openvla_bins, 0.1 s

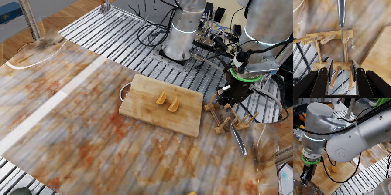R 306 29 739, 5 57 82, -99 14 -4, 34. Camera 693, 12 -60 -79

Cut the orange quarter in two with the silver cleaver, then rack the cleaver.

129 121 116 128 128 129 204
